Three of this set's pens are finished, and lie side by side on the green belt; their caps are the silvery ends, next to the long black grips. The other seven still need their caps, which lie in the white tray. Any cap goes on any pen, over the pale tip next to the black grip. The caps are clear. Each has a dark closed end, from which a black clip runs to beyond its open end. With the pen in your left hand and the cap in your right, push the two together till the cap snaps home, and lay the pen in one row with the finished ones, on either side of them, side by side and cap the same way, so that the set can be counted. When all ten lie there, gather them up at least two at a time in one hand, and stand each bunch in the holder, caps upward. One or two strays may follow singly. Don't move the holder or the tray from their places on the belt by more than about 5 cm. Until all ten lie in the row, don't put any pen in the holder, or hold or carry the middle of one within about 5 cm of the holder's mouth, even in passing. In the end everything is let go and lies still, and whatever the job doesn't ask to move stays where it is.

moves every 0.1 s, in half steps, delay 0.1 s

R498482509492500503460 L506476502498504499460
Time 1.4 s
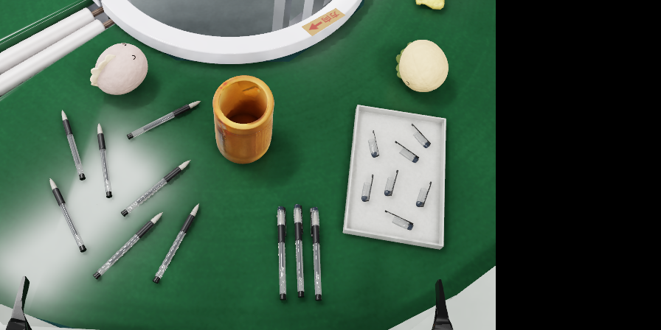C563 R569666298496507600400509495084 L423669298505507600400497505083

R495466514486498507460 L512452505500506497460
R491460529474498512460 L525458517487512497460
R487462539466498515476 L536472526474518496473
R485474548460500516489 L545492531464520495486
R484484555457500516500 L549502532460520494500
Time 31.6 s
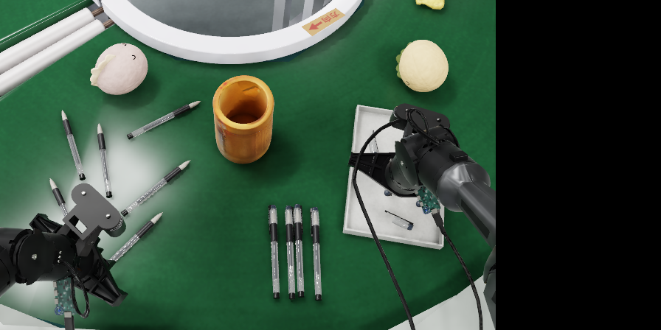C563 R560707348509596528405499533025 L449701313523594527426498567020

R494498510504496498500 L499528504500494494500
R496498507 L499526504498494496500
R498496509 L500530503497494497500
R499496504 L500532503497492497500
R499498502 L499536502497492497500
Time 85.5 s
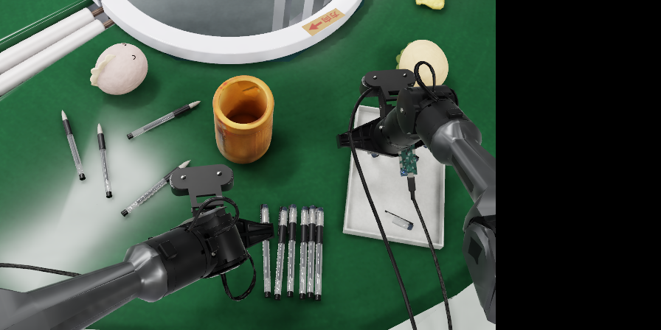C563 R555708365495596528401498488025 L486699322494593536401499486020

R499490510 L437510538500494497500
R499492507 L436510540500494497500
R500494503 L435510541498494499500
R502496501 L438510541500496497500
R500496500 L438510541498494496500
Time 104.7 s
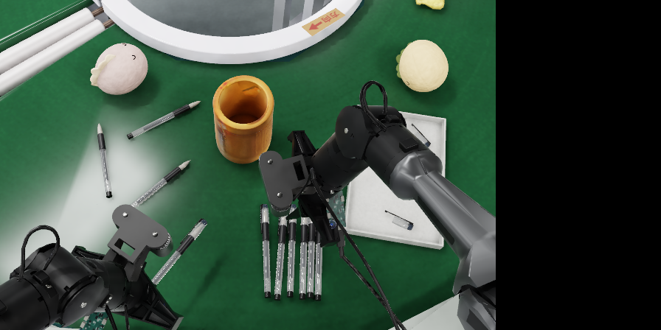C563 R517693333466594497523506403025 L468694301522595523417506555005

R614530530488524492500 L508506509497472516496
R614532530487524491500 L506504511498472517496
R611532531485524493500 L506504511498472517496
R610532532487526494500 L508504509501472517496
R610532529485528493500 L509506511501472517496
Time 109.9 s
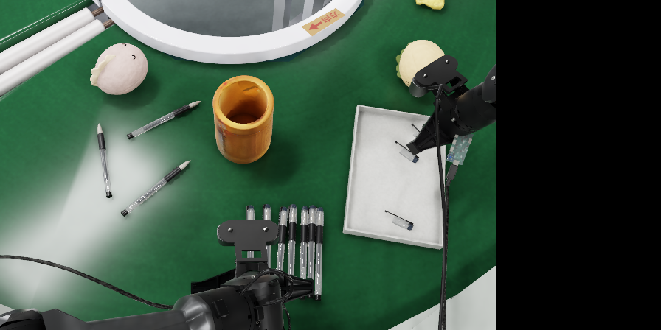C563 R576707370480595524419497441025 L502710308499592538400500498012

R498496511505500497500 L505512497
R498496511505500497500 L504510498
R499498510 L501506498
R499498507 L501476498
R500498506 L498446499
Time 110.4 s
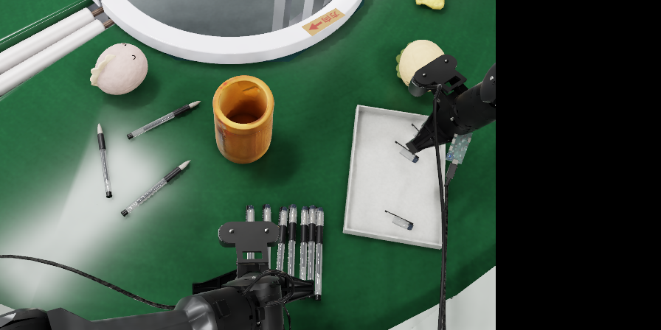C563 R576707371481595525419499441025 L502711308500592538400500498011

L477434514500498500500
L461428530498494499500
L466450526
L455468533498494499510
L447478539498496499510
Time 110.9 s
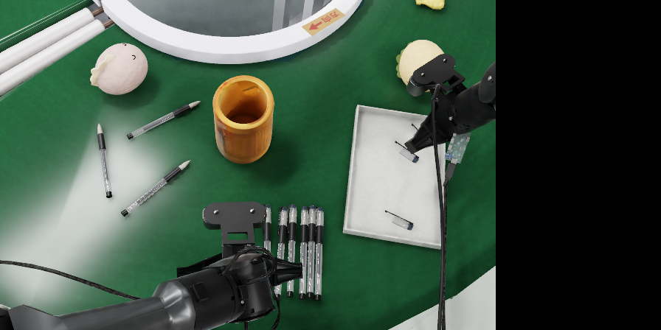C563 R575707371481595525419499441025 L497703312498593538400499496013

L436482543498496499505
L432486547498494499500
L434488549498494496500
L437490548498496496500
L435492547500496494500
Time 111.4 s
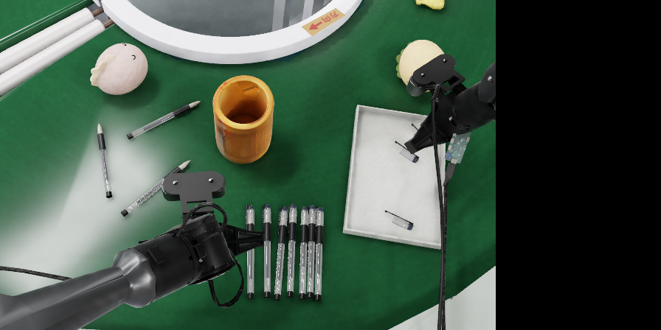C563 R576707371481595525419499441025 L483701321494593536401498490020

L437492548501496496500
L438492550501496496500
L438492550501496496500
L438492550501496496500
L438492550502496494500
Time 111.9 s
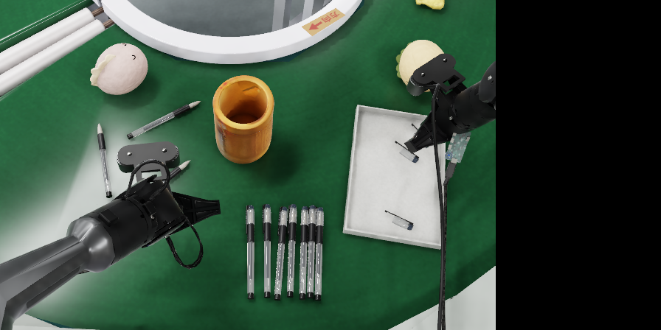C563 R576707372481595525419500441025 L468701331493593535401498486020

L440490551504496495500
L438490552504494495500
L441490552504494495500
L444490555505494494500
L453490554505496494500
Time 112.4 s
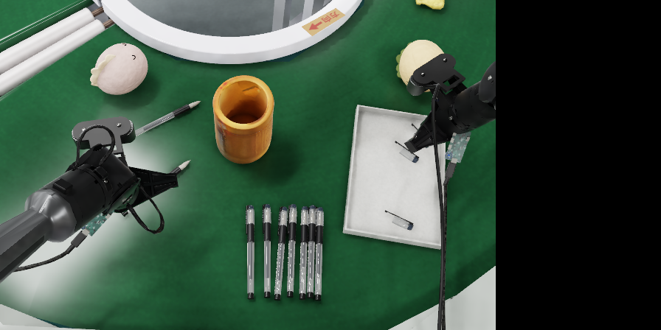C563 R576707372481595525419500441025 L452701340490593534402497480020

L469492545505498494500
L480496538507500495500
L484500537507500495500
L494498532507500495500
L502504525505500494500
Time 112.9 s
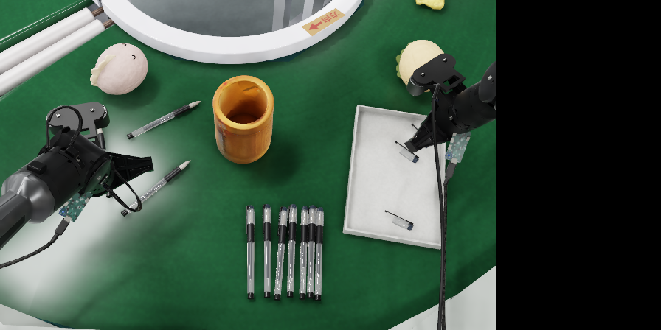C563 R576707372481595525419500441025 L444702345489593534403497478020

L509508521505500494500
L511510518507502495500
L510506516507500495500
L509508514505500494500
L509512511504500495500
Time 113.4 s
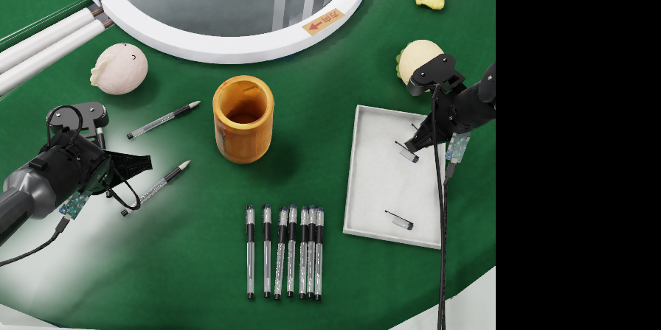C563 R576707372481595525419500441025 L443704347490593535402497478020

L508514509504500495500
L508514509504500495500
L508508509504500495500
L508502509504500495500
L508498509504500495500
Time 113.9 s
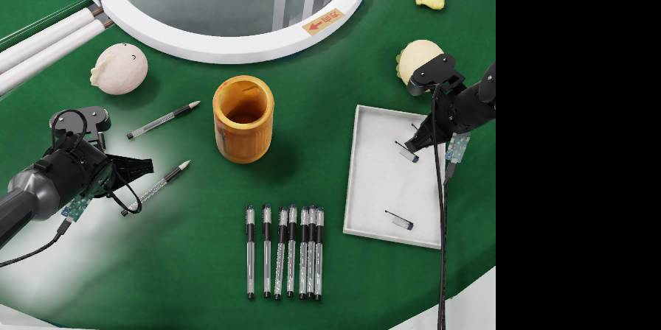C563 R576707372481595525419500441025 L443707347490593535402498478020

L506498508504500495500
L506498508504500495500
L506498508504500495500
L505498507
L505498504
L503498503
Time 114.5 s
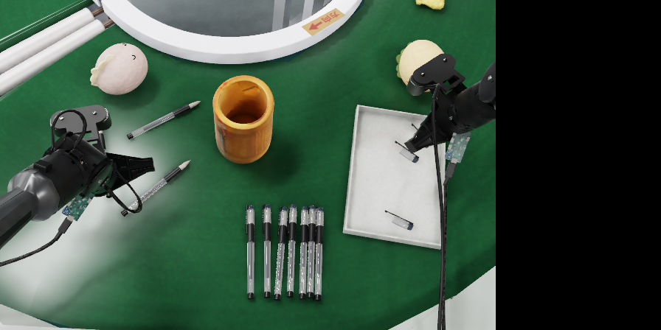C563 R576707372481595525419500441025 L444707348491593536402499479020

hold
hold
R500508500 L502508501
R501516498 L502514501
R501520498 L502518501
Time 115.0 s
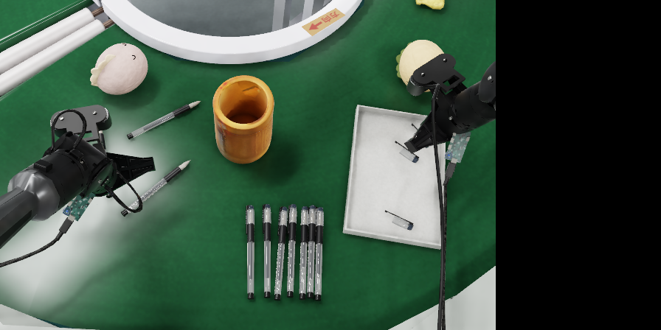C563 R576707372481595526419500441025 L444707348492593536402500478020

R500518497 L500514500
R500520494 L498514499
R498522493 L498514499
R498522493 L498516499
R498520493 L498514499
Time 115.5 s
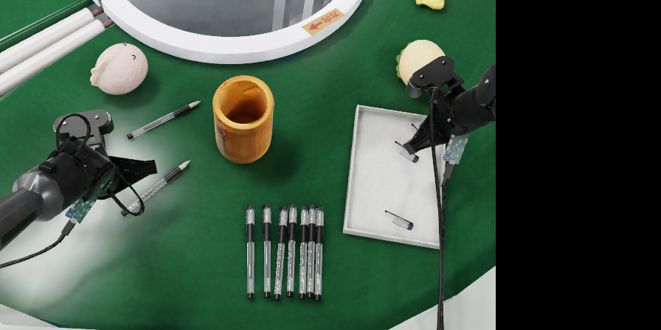C563 R576709373482595526419501442025 L445711348492593536403501478020

R495518493 L498510499
R495514493 L498506499
R495510493
R495508493
R495508493
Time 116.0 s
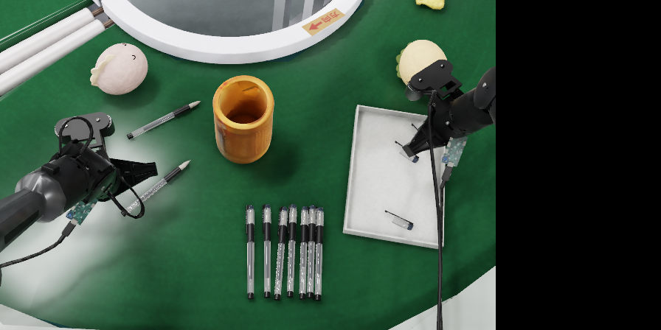C563 R576711373482595526419501442025 L445712348492593536403501478020

R495508493
R495508493
R497506495
R498504496
hold
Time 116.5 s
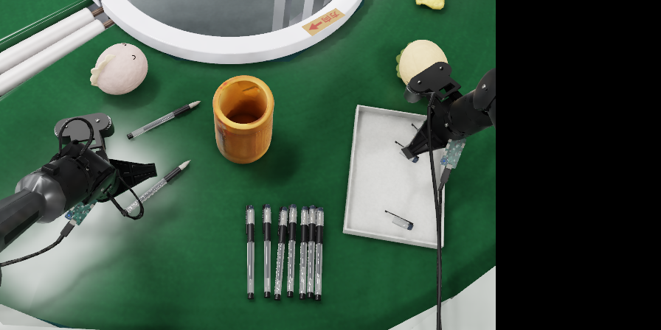C563 R576712372481595526419500442025 L444712348492593536402500478020

hold
R500500500500500500475 L500500500500500500480
R500498500500500500475 L500500500500500500480
R500498500500500500488 L500500500500500500493
R500498500500500500488 L500500500500500500495
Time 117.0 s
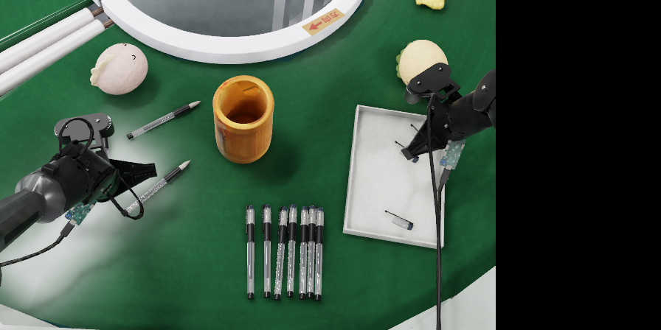C563 R576712372481595526419500441012 L444712348492593536402500478005

R500500500500500500488 L500500500500500500495
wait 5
R500476500 L500476500
R500454497 L500454500
R486444485500494500490 L499444489500504500495
R473438476503488500490 L500438482502510501496
R453452459501480498490 L499450467502518501496
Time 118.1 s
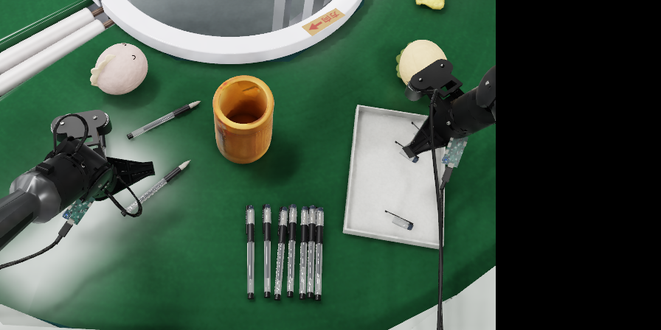C563 R575708371480595525420499440012 L444708347492593536402499479005

R439472445498474499490 L498466453499522504496
R447486454497478500490 L500482460497516503496
R444492454498478499490 L500488460499518502496
R440494450500476500490 L504492456500522503496
R451496462500480500490 L506494466502518501496
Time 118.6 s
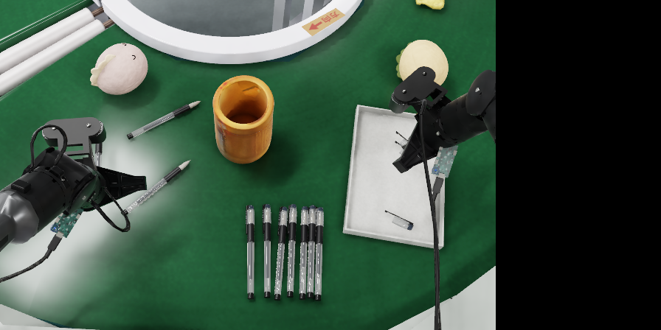C563 R566702361478595522429499430012 L442702340494593536401497490005

R446496461500478500490 L509492465503520500496
R439496455500476500490 L509492463501522498496
R452498464500480500490 L511494469501520498496
R446498461500478500490 L509494468501520498496
R439500455500476500490 L509494463501522498496
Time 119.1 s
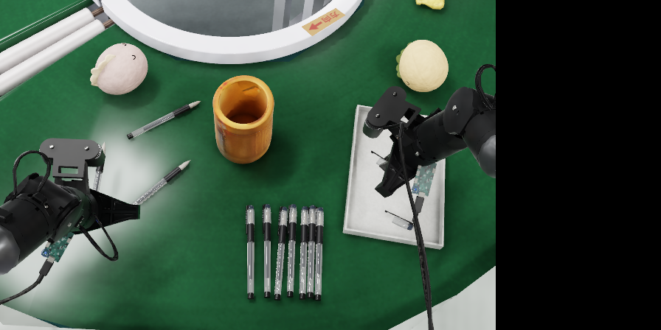C563 R555701353475595519440500420012 L442701332497593537400496503005

R451502462500480500490 L509496471501520498496
R446502458499478502490 L511496469500520497496
R439502455497474500490 L509498465501522496496
R451504462497480500490 L509498471501518496496
R445504457497478500490 L509500471501518496496
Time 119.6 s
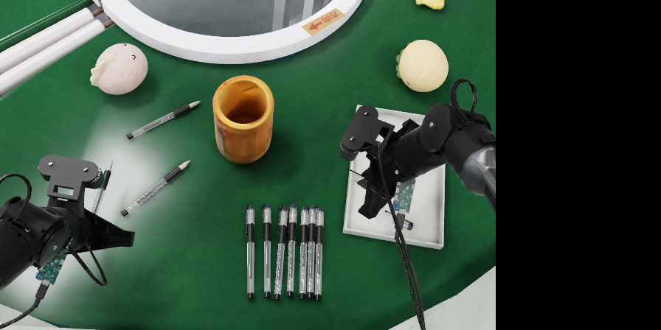C563 R545700345472595516453501412012 L442700324503593537402496517005

R437504450497476500490 L508498467501520496496
R450506459497480500490 L507500474501516496496
R445506457497478500490 L505500473501518496496
R440506453497474500490 L505500470501520496496
R452506461497480500490 L507500477500516497496
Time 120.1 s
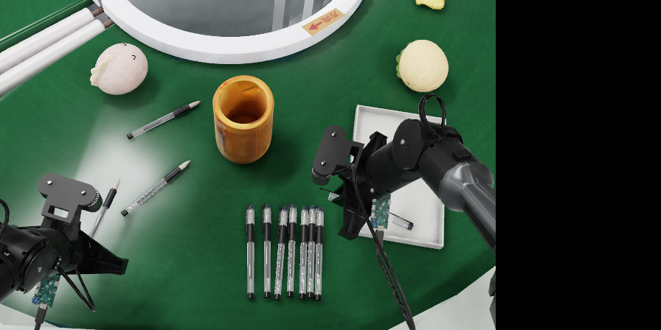C563 R535699337470595512467501406012 L442700317508593536405497530005

R445506457496476499490 L507502474498516496496
R439508452496474499490 L506502468498518496496
R452508461496480499490 L505504473498516496496
R446508456496476499490 L505506467495518496496
R439508452496474499490 L504506461495518496496
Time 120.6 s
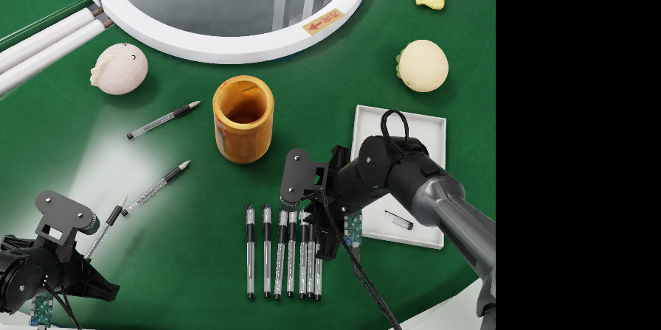C563 R523699330468594507482502402012 L442699311514592536409497542005

R452508461496480499490 L505506470495514496496
R447508457494476498490 L505506467495516496496
R440508453494474498490 L506506463494518495496
R453508462494478498490 L505506470494516498496
R446506461496476499490 L508508467493518496496
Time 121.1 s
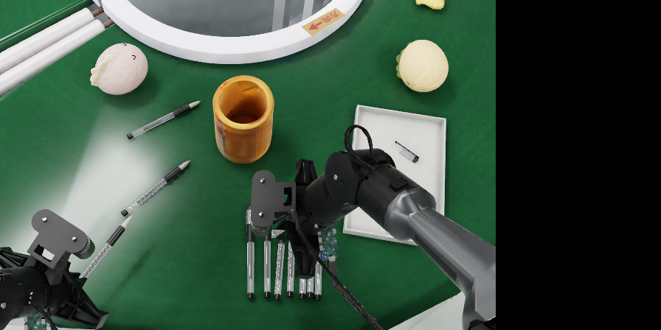C563 R512698323467594503498502400012 L442698304519592533416498554005

R439508460494472498490 L507506461493518496496
R426508454495468496490 L507508453493522496496
R420510449494464495490 L508508448493524496496
R423510451494464495490 L508508448493526496496
R426510454494464495490 L509508447493526496496
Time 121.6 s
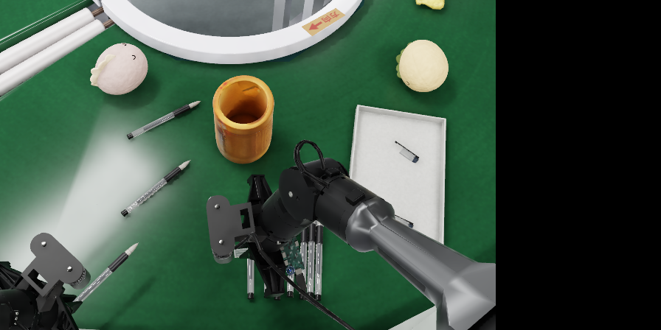C563 R498697315466594497517503401012 L441698296524592530425497567005

R428510458495464496490 L509508447493526496496
R432510462497466495490 L511508448491522495496
R453510472497474495490 L512508462491516495496
R462510477497478495490 L513508466491514495496
R465508480497480495490 L512508471491512495496
